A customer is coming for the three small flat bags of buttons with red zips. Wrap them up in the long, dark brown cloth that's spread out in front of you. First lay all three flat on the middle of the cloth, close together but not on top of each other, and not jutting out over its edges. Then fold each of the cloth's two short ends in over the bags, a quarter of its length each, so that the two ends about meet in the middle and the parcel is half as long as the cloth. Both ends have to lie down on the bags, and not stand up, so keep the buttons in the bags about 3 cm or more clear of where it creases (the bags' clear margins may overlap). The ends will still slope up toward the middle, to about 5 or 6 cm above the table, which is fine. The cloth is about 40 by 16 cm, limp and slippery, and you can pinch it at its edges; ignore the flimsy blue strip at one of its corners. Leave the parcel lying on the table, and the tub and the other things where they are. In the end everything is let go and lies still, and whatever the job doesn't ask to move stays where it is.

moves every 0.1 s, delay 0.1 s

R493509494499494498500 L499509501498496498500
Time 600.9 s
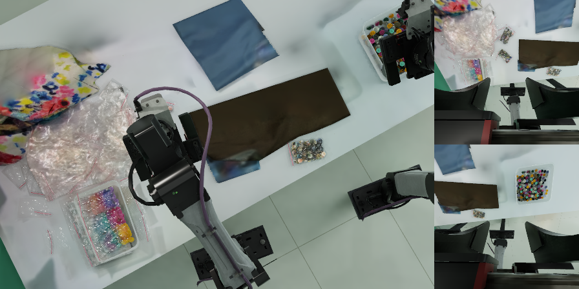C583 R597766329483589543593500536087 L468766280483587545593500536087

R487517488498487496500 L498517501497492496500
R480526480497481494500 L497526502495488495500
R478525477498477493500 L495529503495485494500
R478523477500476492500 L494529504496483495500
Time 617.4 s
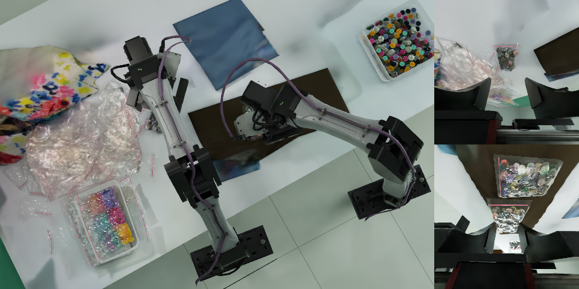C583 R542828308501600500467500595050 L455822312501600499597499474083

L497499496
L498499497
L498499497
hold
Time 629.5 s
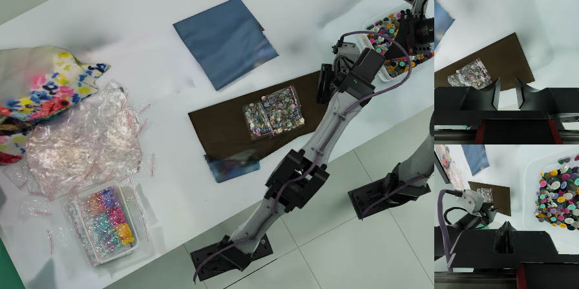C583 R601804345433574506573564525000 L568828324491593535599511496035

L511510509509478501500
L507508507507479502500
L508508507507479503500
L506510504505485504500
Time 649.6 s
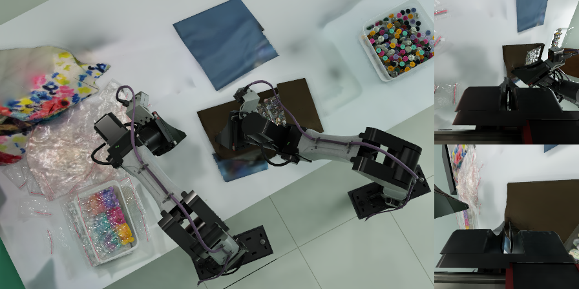C583 R496833299424558530565569531009 L474820298550570551569432526000

R494443506493497542492 L517503518505496507500
R495443506494497542492 L514503518505496507500
R493450504497497534492 L504497515505496507500
R494457502497496531492 L501497514505496508500
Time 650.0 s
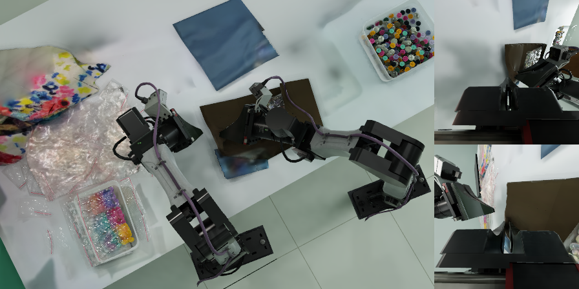C583 R498828301411538526544587521009 L484825300551570551568431526000

R496459501498496530492 L501497513505496508500
R499462502498497529492 L505498512505496507500
R499464501500497524492 L501495511505497507500
R497463500502497519492 L497493511505496507500
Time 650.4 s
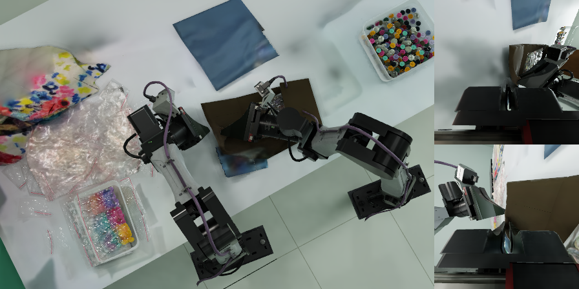C583 R499826302406524524528595515009 L488829302550570551568432526000

R496464500504497516492 L495492511505496507500
R497469500504498513492 L498493510504497507500
R497473499504497511492 L499493509504497507500
R497476498504497510492 L498493510505497507500
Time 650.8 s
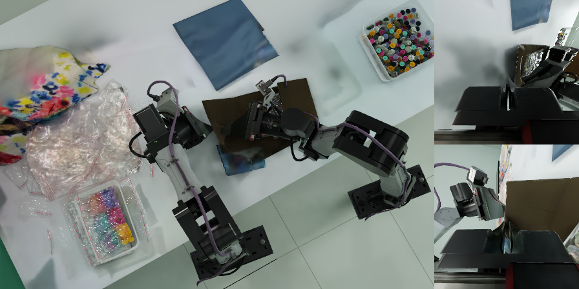C583 R499823302404517524521597514009 L490830303549570552568432527000

R497478499503498508492 L497493509505497507500
R498482499503499507492 L496492509505497506500
R498486500503499505492 L494490509505497506500
R499489500502500504492 L492488509505497506500
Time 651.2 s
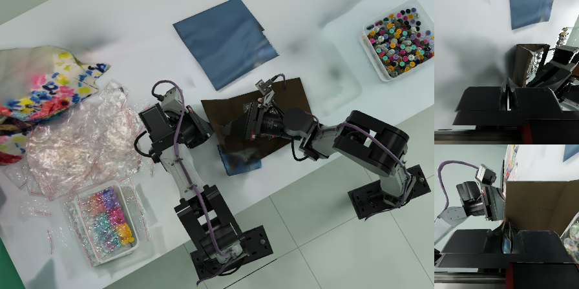C583 R498820302403513523516597515009 L492832304549570552569432527000

R499493501 L491488508505498506500
R500495501 L491488507504498507500
R500497501 L491488507504498507500
R500498501 L491488507504498507500
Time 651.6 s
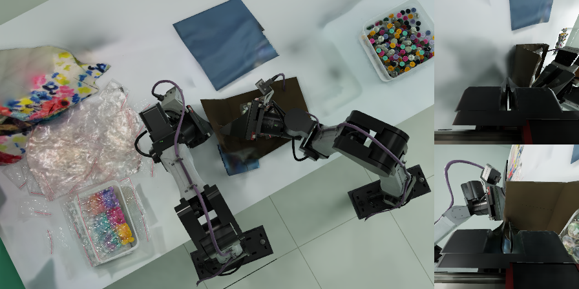C583 R498818302403509522513598517009 L492832304548570552569433527000

L492489507504498505500
L494492506504499504500
L496496504502499502500
L497498503
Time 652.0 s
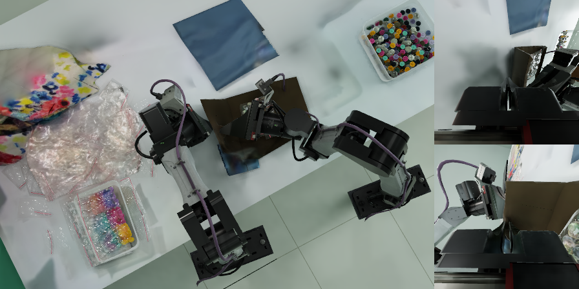C583 R498818302403509522513598517009 L491829305545571555571435526000

L498498502
L499498502
L499498502
L499498502
L499498502
L499498502
L499498501
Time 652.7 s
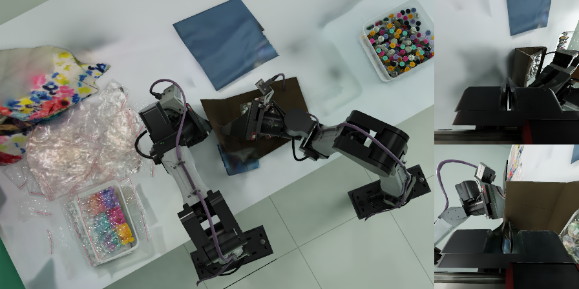C583 R498818302403509522513598517009 L491829305544571555571435526000

hold
hold
hold
hold
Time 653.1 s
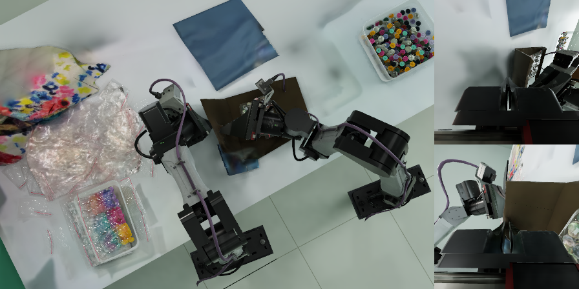C583 R498817302403508522512598517009 L490829306544571555572435526000

hold
R500501500500500499522
R501502500500500499522
R511495504500500499518
R522490507
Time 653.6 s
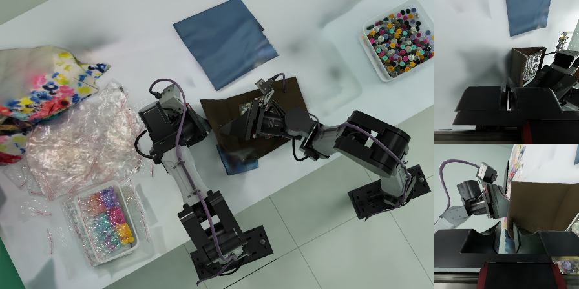C583 R498816302403508522512598518029 L490829306544571555572435526000

R531485510500500497500 L510494503
R534483510500499496500 L518487506
R535490507501497489514 L526483508499500505500
R536502505502496482514 L528483509497500509500
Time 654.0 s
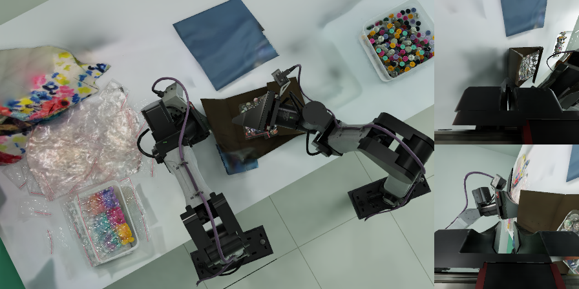C583 R507805307404504526509598520032 L493826307544570556572435525000

R537511504501496476520 L528489509494498513500
R539517503500496473512 L526495508492496515500
R539523502499496471518 L525501505490495515500
R539521503499495470511 L523504503489494515500
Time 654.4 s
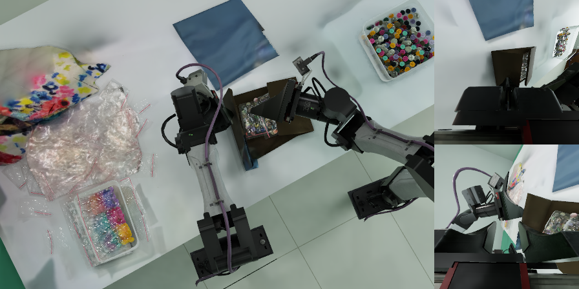C583 R519797311405513529521594527056 L505820312538575554580444521000

R538516503499495471518 L513492501491493511500
R539512503499495472512 L505480499493493507500
R539513500498495474518 L497473496494494504535
R535515498497495476512 L496472493494495503535
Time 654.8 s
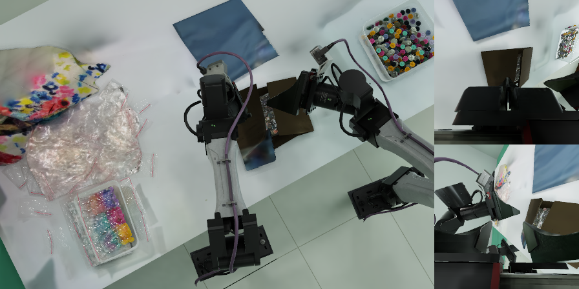C583 R529795316410529531539587531075 L512816314531580552585453523000

R530515495496495479507 L496478490494496502526
R521515492496494484500 L496491488493497502500
R513501491495495489500 L497486488493497502540
R507487491495495493500 L497477489493498502540
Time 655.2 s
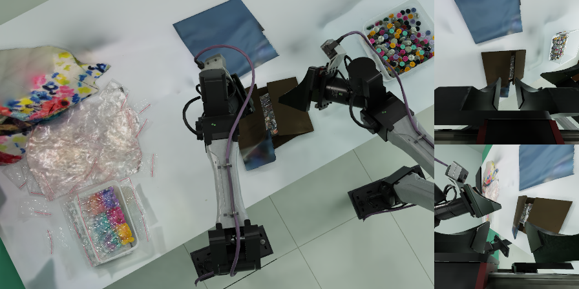C583 R538795318416545532554578532086 L511805315528580553585453525042

R503485492496496495500 L497480492494498502537
R502491493497496497500 L497492492494498501514
R503504492496496496500 L498508488492498501508
R502509493495497496500 L498512489492498501500
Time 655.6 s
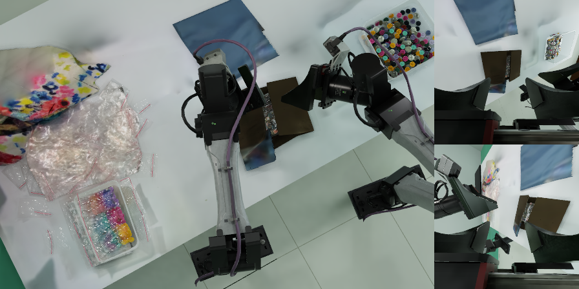C583 R539789317417546531555576534086 L511797315527580554585454525086

R501508494495497497500 L497510492494498501500
R501506495496497497500 L497510493495498501500
R500505496496497498500 L497509495496498501500
R500504498497498498500 L498508496497499501500
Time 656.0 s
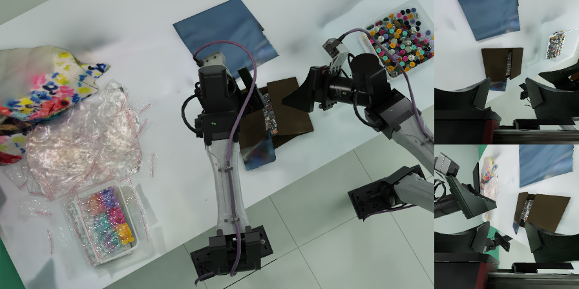C583 R540790316417548529556576532086 L511798314527581551585455527086

R499504500 L499507497
R500504501 L500506498
R500502501 L500506498
L500505498
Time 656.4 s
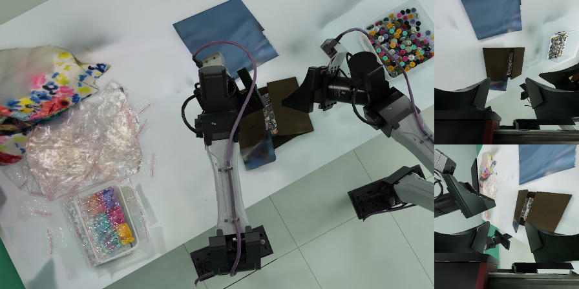C583 R540791315418550527557576532086 L510798313526582551585456529086

L500505499
L500503500
hold
hold
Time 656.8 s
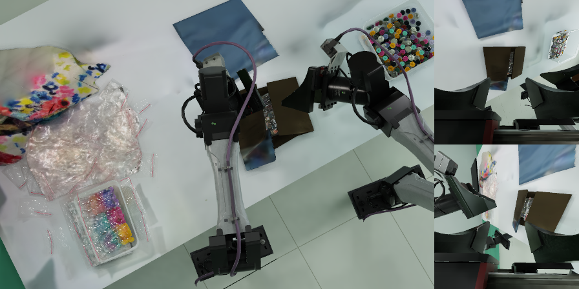C583 R540791315418550527557576531086 L510799313526583550585456529086

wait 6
L501514498496502502475
L502527496492503504475
L502540495488504506460
L502545494486505508471
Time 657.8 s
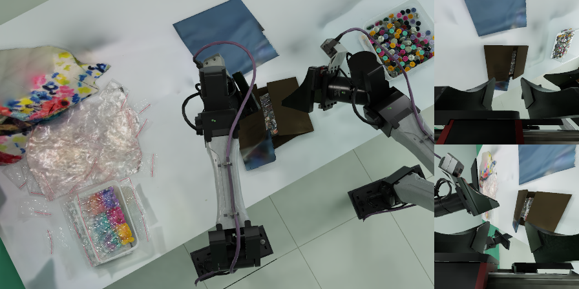C583 R540791315418550527557576531086 L510804312525586545585458531057

L501544493486506509460
L500543492487506510471
L502537494490505508474
L504532496493504506489
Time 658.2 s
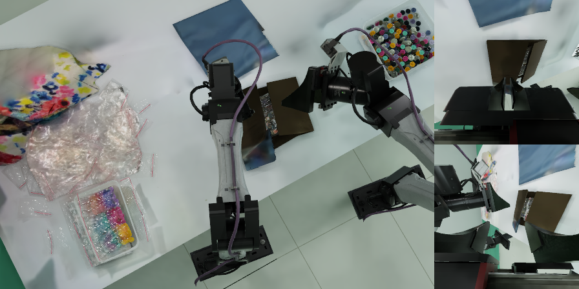C583 R540791315418550527557576531086 L512817311522592532589468533011

L506525501498503504500
L508521506501502503500
L508516509503501503500
L507512510503501502500
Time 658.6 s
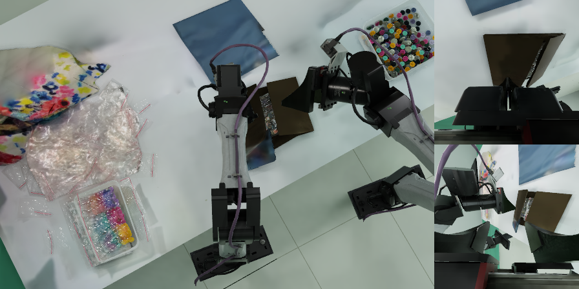C583 R540791315418550527557576531086 L514827308520595523591473531000

L505510510503500502500
L504508509503499501500
L503506507503499501500
L502504506
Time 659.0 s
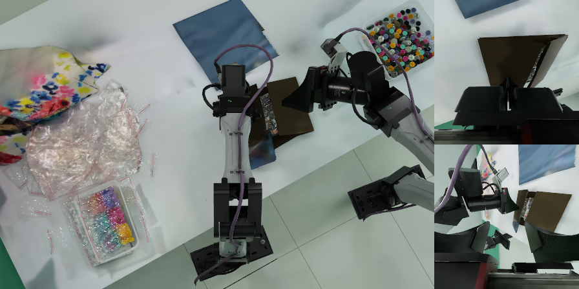C583 R540791315418550527557576531086 L516830309520595524592474530000

L502503506
L502502506
L498488504
L494473503
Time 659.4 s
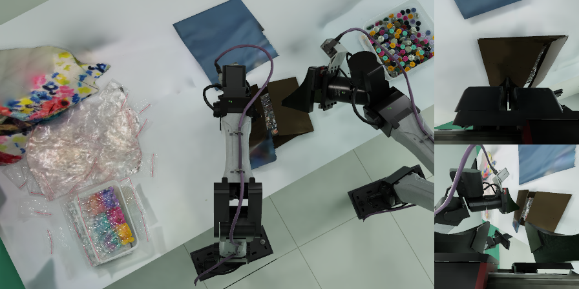C583 R540791315418550527557576531086 L516830309519595524592474530000

L489460501502499500526
L485447500502499500526
L482441495501500500540
L480437490501501501532
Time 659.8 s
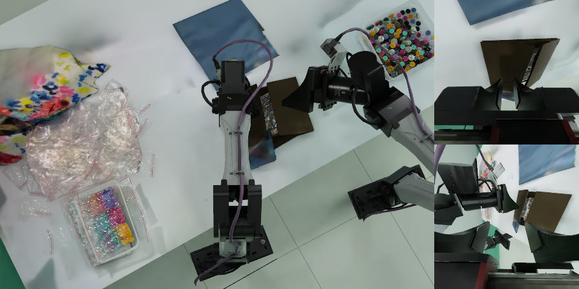C583 R540791315418550527557576532086 L514824311519595525591474531029

L481437486501502501540
L482438483500502500538
L487452483500502500525
L493466484499502500509
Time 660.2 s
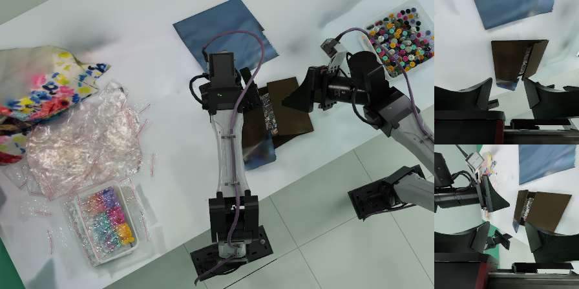C583 R540791316418550527557576532086 L508811312517595527591474532082

L498477485499503499500
L500480488
L499479492502503499500
L499479494503502499500
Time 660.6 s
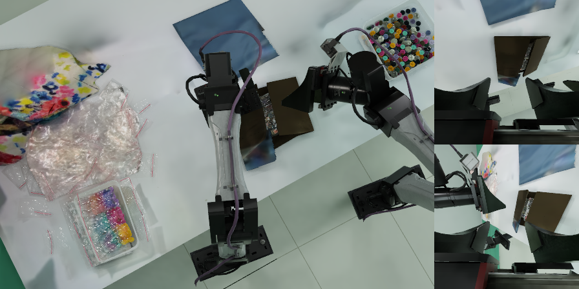C583 R540791316418550527557576532086 L507808309517596524591476532086

L499481496503502499500
L500486497
L501493498
L502500498
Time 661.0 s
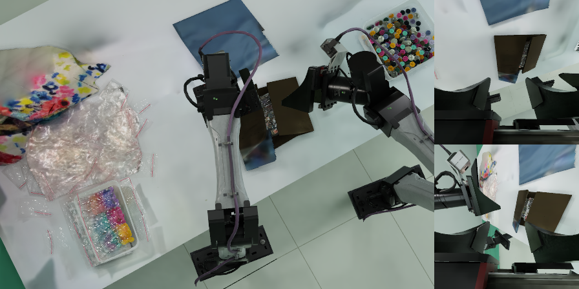C583 R540791316418550527557576532086 L507803309517595526592475530086

L501502499
L501502501
L500502501
L500502501
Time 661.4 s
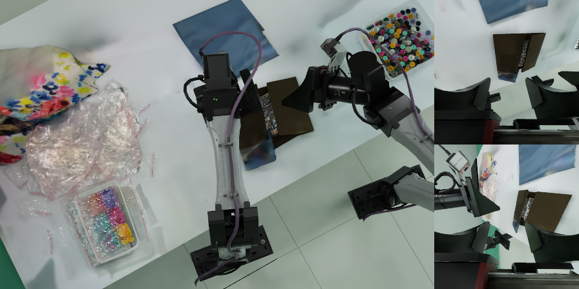C583 R540791316418550527557576532086 L507803308518595526592474530086

L500502501
L500502501
L500502501
L500502501
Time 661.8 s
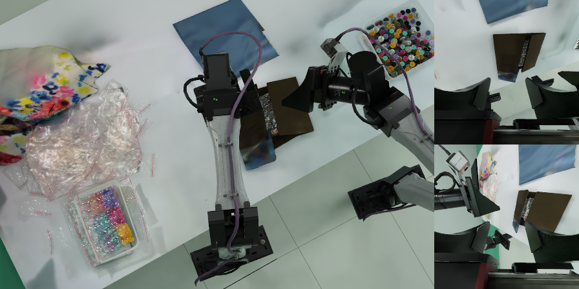C583 R540791316418550527557576532086 L507803308518595526592474530086

L500502501
hold
hold
hold
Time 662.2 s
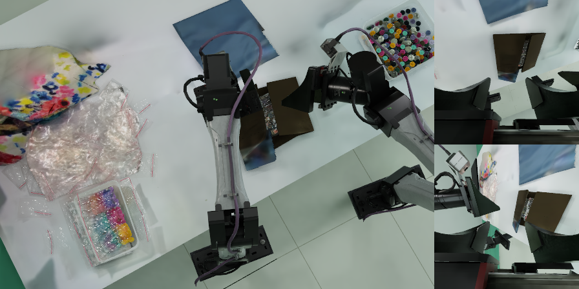C583 R540791316418550527557576532086 L507803308518595526592474530086

hold
hold
hold
hold
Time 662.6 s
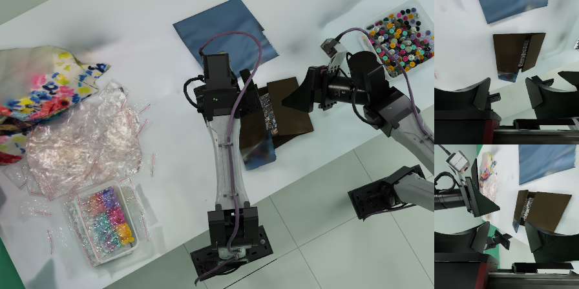C583 R540791316418550527557576532086 L507803308518595526592474530086

L500502499
done
